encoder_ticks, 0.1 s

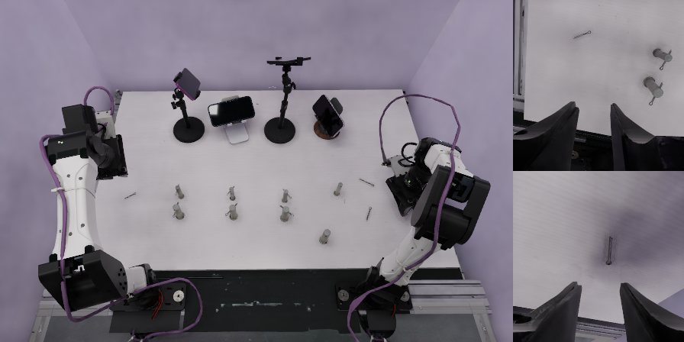R joints -24 102 68 -57 1 -47, 246 -447 40, -2 0 -100, 39 -92 -1, 37. L joints 15 74 79 -66 2 3, 266 372 222, 49 10 -87, 21 -98 0, 30. Camera -183 13 960, 52 0 -85, 0 -100 0
1774,3209,2817,1403,2060,1509,37,2217,2890,2947,1302,2069,2080,30

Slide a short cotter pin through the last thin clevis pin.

1775,3218,2813,1424,2055,1498,37,2217,2890,2947,1302,2069,2080,30
